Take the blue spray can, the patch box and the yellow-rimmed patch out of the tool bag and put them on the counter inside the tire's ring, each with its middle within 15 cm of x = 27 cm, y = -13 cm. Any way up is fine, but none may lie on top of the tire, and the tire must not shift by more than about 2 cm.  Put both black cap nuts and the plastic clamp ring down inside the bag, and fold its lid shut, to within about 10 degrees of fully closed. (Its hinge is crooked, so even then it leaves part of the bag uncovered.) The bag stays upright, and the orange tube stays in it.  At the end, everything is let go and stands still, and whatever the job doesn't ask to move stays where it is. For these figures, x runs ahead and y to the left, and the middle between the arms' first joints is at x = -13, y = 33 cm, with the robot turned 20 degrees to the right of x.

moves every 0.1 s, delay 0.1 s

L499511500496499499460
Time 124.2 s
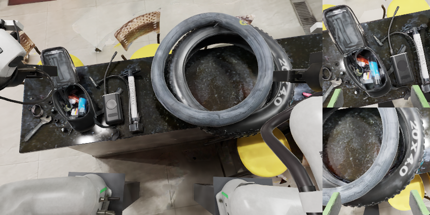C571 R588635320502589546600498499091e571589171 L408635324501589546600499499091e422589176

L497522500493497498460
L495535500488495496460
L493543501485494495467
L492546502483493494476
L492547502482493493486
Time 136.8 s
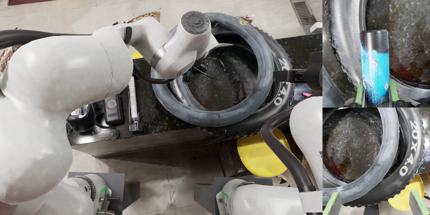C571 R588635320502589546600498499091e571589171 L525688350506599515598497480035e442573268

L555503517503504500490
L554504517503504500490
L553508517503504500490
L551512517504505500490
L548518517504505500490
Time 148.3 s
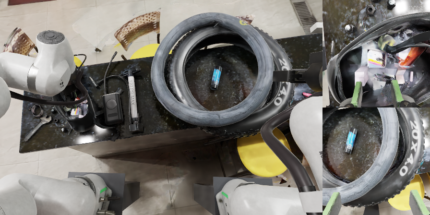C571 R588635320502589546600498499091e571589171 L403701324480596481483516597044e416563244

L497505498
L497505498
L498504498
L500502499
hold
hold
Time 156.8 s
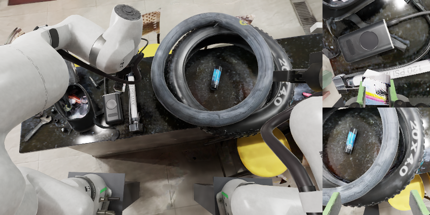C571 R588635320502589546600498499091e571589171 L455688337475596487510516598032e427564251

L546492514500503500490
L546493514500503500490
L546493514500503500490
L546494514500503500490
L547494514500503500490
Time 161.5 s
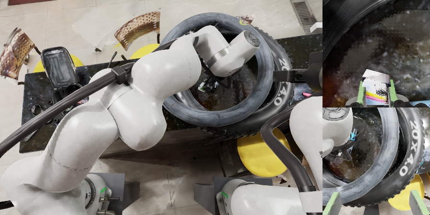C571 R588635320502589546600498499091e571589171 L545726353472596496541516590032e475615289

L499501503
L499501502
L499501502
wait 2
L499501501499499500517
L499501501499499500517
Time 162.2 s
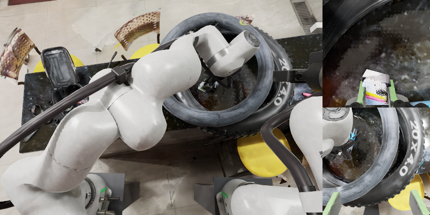C571 R588635320502589546600498499091e571589171 L545726353472596496541515590032e475615289

L499501501499500500517
L501500499499500500511
L503495498
L503491498
L502491497
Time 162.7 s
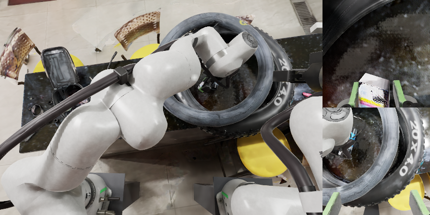C571 R588635320502589546600498499091e571589171 L544729354472596496541515590049e476617289

L501493495
L499495494
L498496494
L496496496
L496496497
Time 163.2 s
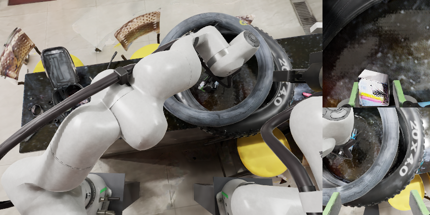C571 R588635320502589546600498499091e571589171 L546728354473596497541515590049e476617289

L496485497
L497474498
L498462498
L497455498500499500500
L494452496500496499500
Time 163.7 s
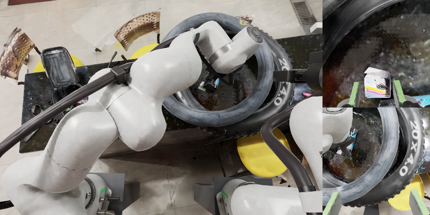C571 R588635320502589546600498499091e571589171 L545718355471596497541515590049e474612288

L491453494500494499500
L484456492500491499500
L478459492500489500500
L471463492501488500500
L465465492501488500500
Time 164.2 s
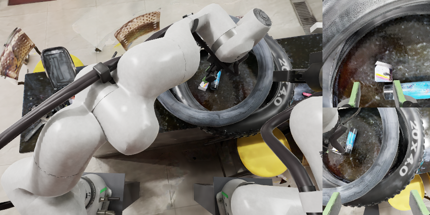C571 R588635320502589546600498499091e571589171 L542700354472596496534514593049e470602285

L459470491501487500500
L455474490501487500500
L450480489502487500500
L449485489502488500500
L448491489502489499500
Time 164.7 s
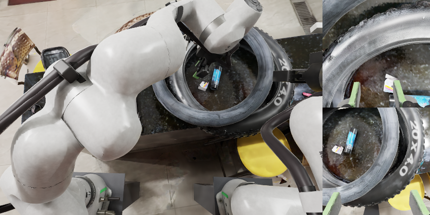C571 R588635320502589546600498499091e571589171 L529690353471596493523514596049e462591281

L449495490503489498500
L450498491503489497500
L450499491504489497500
L451500490504489496500
L451500490504489496500
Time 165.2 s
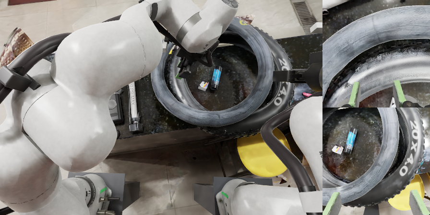C571 R588635320502589546600498499091e571589171 L509687350470595491511513599049e452580274

L451500490504489496500
L451500490504489497500
L452501490504490497500
L453501490504490496500
L454502490504490496500
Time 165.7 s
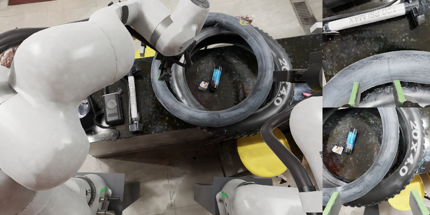C571 R588635320502589546600498499091e571589171 L491686347471595490501511599049e443573267

L454502490504489496500
L454503490504489496500
L454503490505489496500
L455504490505489496500
L455504490505489497500
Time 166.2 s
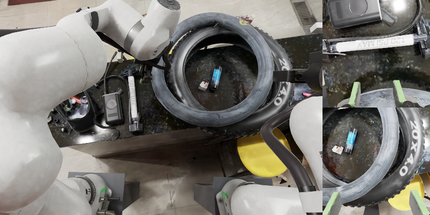C571 R588635320502589546600498499091e571589171 L473686344472595488490510599049e435568260

L455505490505490497500
L454505491505490497500
L454505491506490497500
L453505492506490498500
L453505492506491498500
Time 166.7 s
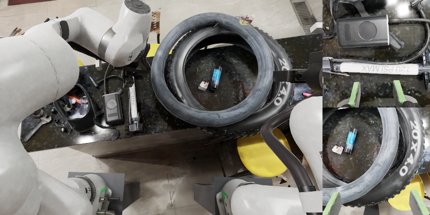C571 R588635320502589546600498499091e571589171 L455687340475596486479509597049e428565253

L452505493506491499500
L452505493506491499500
L452505494507491499500
L453505494507491499500
L453505494507492499500
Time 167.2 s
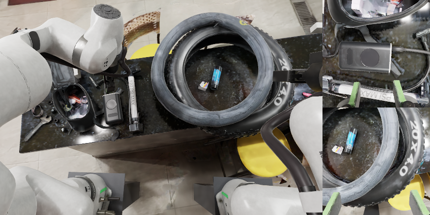C571 R588635320502589546600498499091e571589171 L438689336477596485469507595049e423564247

L453504494506492499500
L453504494506492499500
L452504494506492499500
L452505494506492500500
L452505494506493500500
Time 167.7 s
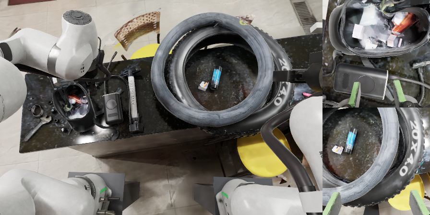C571 R588635320502589546600498499091e571589171 L420690332478596484458505591049e418563242

L453505494506493499500
L453505495506493499500
L453504495506493499500
L467503498505496499500
L471506498505496499500
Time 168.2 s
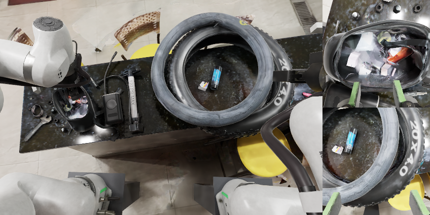C571 R588635320502589546600498499091e571589171 L403691328480597484449503586049e416563238

L474508499505497500500
L474510499505497500500
L480509501505498500500
L485511502504499500500
L490513503504500500500
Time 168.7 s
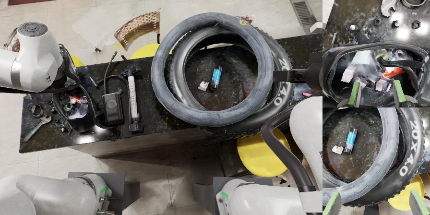C571 R588635320502589546600498499091e571589171 L396694326480597485445502583049e415563237

L492515504504501500500
L492516504504501500500
L491516505503501500500
L491516505
L491516506
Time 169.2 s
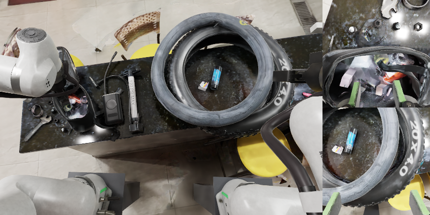C571 R588635320502589546600498499091e571589171 L395697325481597486445502584049e414563238

L491515506
L492512506
L493510507
L493507507503501501500
L494506507503501501500
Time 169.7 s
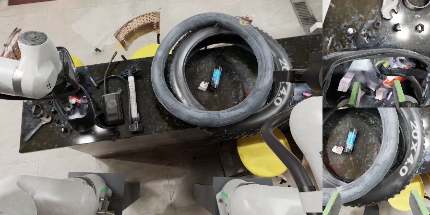C571 R588635320502589546600498499091e571589171 L394699325481597485445502584049e414563240

L494506507503500500500
L494506507503500500500
L495505505
L497504503
L499502502
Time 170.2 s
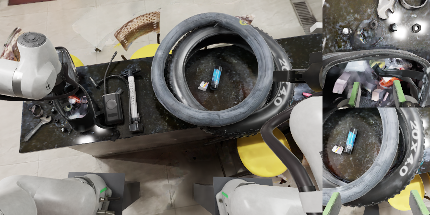C571 R588635320502589546600498499091e571589171 L393700326481597487445500584049e414563241

hold
hold
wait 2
L498507499
L497515499500501500500
L495523497
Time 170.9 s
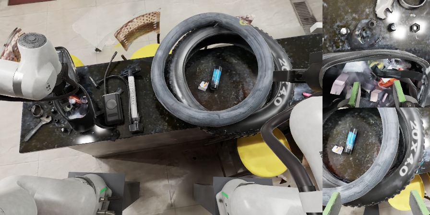C571 R588635320502589546600498499091e571589171 L392702327480597488446499584049e415563243

L495527496
L495527496
L495525497
L495521498
L496519498
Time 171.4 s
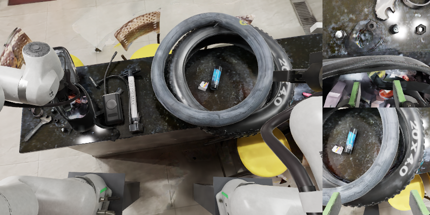C571 R588635320502589546600498499091e571589171 L391711326481597488447500585049e415564250

L496516498
L497514498
L497513498
L497512498
L498511498
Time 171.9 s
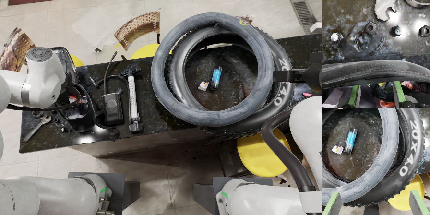C571 R588635320502589546600498499091e571589171 L389716325481597488447500585049e415565255

L498510498
L498510499
L498509499
L498509499
L498509499
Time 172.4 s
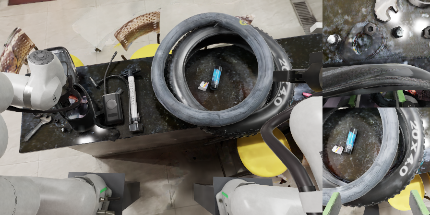C571 R588635320502589546600498499091e571589171 L389718325481597488447500585049e415566258

L498508499
L498508499
L498506499
L498504499
L499502499
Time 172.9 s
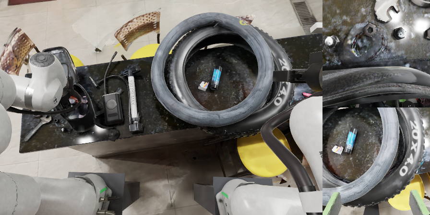C571 R588635320502589546600498499091e571589171 L388721324481597488448500585049e415567261

hold
hold
hold
hold
L500500500500500500460
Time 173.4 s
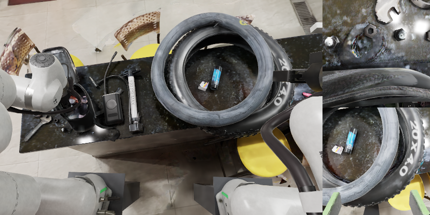C571 R588635320502589546600498499091e571589171 L388721324480597488446500584049e415567261

L500500500500500500460
L500500500500500500460
L500500500500500500464
L500500500500500500468
L500500500500500500468
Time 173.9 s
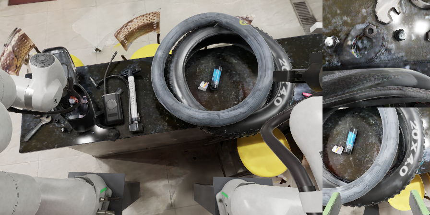C571 R588635320502589546600498499091e571589171 L388721324480597488446500584032e415567261

L500500500500500500468
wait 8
L502489504
L503478508
L505465513
L507453515
L510446515498501499490
L513443514498503498490
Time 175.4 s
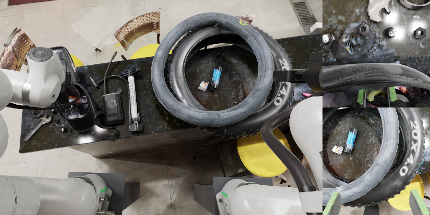C571 R588635320502589546600498499091e571589171 L388715328479597489446498584032e415566257

L521446513498509498490
L527450512498514497490
L537459511497516497490
L544467509497517497490
L550475507496517498490
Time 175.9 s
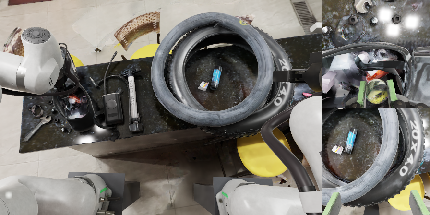C571 R588635320502589546600498499091e571589171 L395698336477597494458496591032e416563246

L553481506496517498490
L553484505496517498490
L553485505496517498490
L552485505496516498490
L551485505496516498490
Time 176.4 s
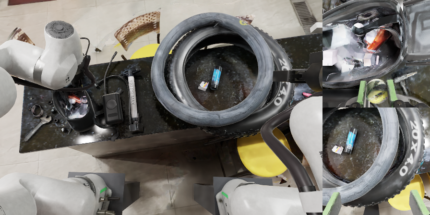C571 R588635320502589546600498499091e571589171 L412695340476597498478496597032e418563244

L551485505496516498490
L551486505496516498490
L552486505495517499490
L552487506495517499490
L551489506495516499490
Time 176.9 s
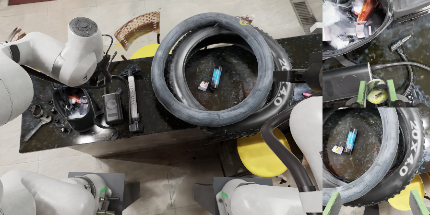C571 R588635320502589546600498499091e571589171 L430691344476597504498496600032e421563244

L552490507495516499490
L552491507494517500490
L551492507494516500490
L552492508494516500490
L552492508494516500490
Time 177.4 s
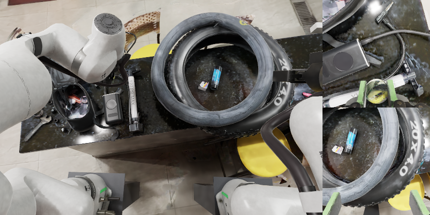C571 R588635320502589546600498499091e571589171 L447689348477597508517496598032e424564247

L552492508495516500490
L552492507495516500490
L553493506494517500490
L553493506494517500490
L553494507494517500490
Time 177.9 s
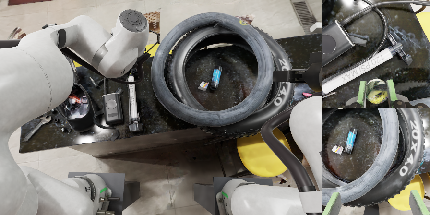C571 R588635320502589546600498499091e571589171 L464686352479597513537496593032e428565252

L553495507494516501490
L553496506494516501490
L554497506495516501490
L554497507495517501490
L553498507495517501490
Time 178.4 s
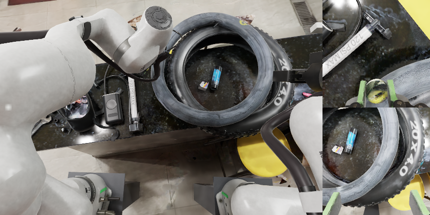C571 R588635320502589546600498499091e571589171 L480686355481597516552496585032e433567257

L553498507495517501490
L552499507495517502490
L552500507495517502490
L552501508496517502490
L552502508496517503490
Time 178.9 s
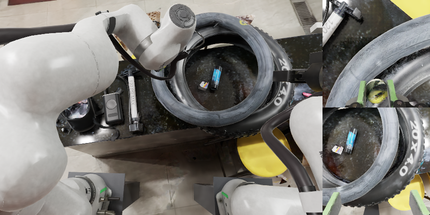C571 R588635320502589546600498499091e571589171 L500686359486597519569496572032e440570264

L552502508496518503490
L552503509497518503490
L552503509497518503490
L551506509497518503490
L551509509497519503490
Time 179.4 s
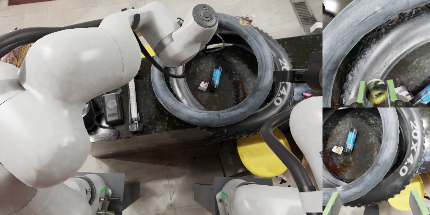C571 R588635320502589546600498499091e571589171 L516688362489597521581496558032e446575271

L550514508497520503490
L548518508497520503490
L545525508498517503490
L543529508498514502490
L539535507498510502490
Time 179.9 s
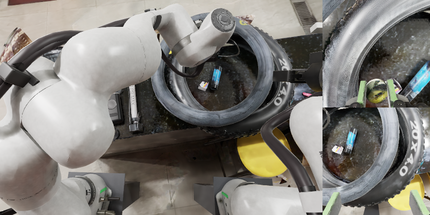C571 R588635320502589546600498499091e571589171 L531696365492597522592499539032e454584279

L536538507498507501490
L530542506499505500490
L525544506499504500490
L520545506
L517542506
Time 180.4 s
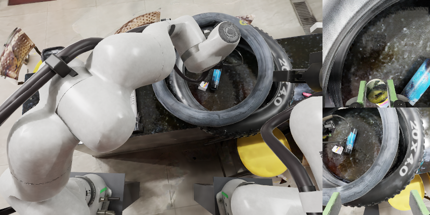C571 R588635320502589546600498499091e571589171 L539712366492598520594500534032e461594285

L514530505
L513524504
L512519504
L512516504
L511514503
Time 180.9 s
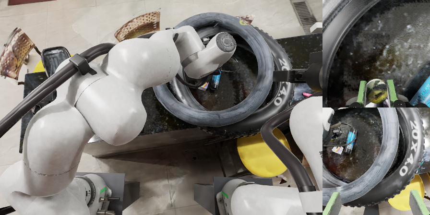C571 R588635320502589546600498499091e571589171 L540724367493598520594500534032e464601289

L511511503
L510509502
L509507502
L509507502
L509507502
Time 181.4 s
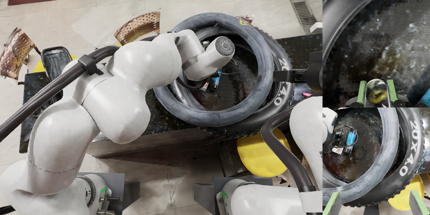C571 R588635320502589546600498499091e571589171 L541728367493598520594500534032e466604290

L509506502
L509505502
L508503502
L508500502
L508500502
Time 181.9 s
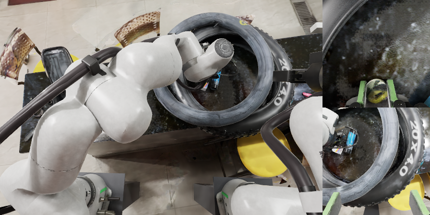C571 R588635320502589546600498499091e571589171 L541730367493598520594500534032e467605290

L508500502
L508500502
L507500501
L505500500
L503500500
hold
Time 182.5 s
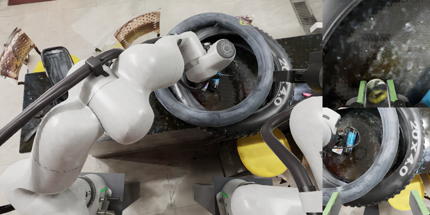C571 R588635320502589546600498499091e571589171 L542730367493597521594500533032e468606290

hold
hold
hold
hold
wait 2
L499500498500499500514
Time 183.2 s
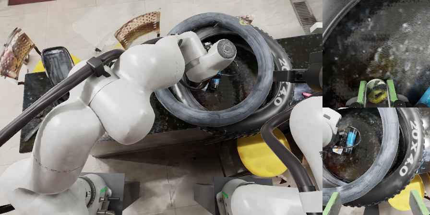C571 R588635320502589546600498499091e571589171 L543730368493597521594500533032e468606290

L499500498500499500510
L499500498500499501510
L499500498499500501510
hold
hold
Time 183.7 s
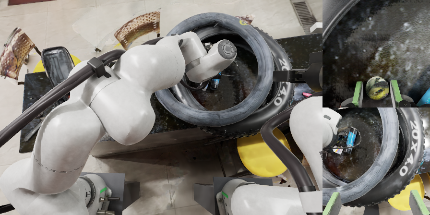C571 R588635320502589546600498499091e571589171 L543731367492597521594500534042e468606290

hold
hold
hold
hold
hold
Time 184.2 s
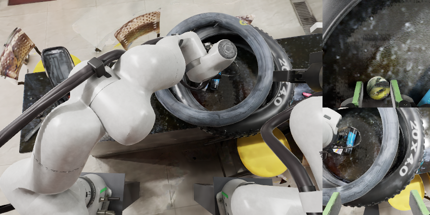C571 R588635320502589546600498499091e571589171 L543731367492597521594501534042e468606290

hold
L500487500
L500475500
L500461500500500499500
L498450498500499499500
L494444495499496498500
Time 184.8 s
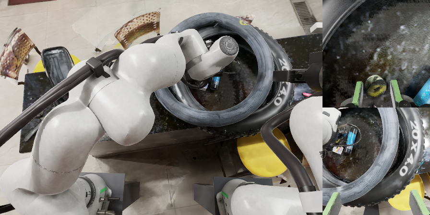C571 R588635320502589546600498499091e571589171 L544726368492597521594500534042e468605289

L491442493499493498500
L485444490498490497500
L480447488498489496500
L473451484498487496500
L468454481498486496500
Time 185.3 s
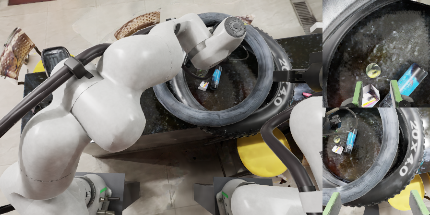C571 R588635320502589546600498499091e571589171 L543705369494598519590497544042e463594284

L461459477498485496500
L457462474498485496500
L452468471498485496500
L448472469498485496500
L446479468499485496500
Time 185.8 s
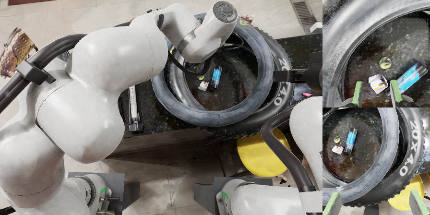C571 R588635320502589546600498499091e571589171 L532693364496599514581495558042e454583277

L445483468499486496500
L445487468500487496500
L446490469501487495500
L446492470502487495500
L446493471502487495500
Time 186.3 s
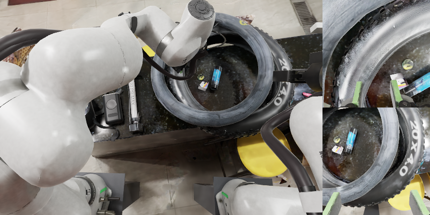C571 R588635320502589546600498499091e571589171 L517689356497599510572495569042e445574269

L445493472502487495500
L445493472502487494500
L444493473502487494500
L444494473503487495500
L444494473503487495500
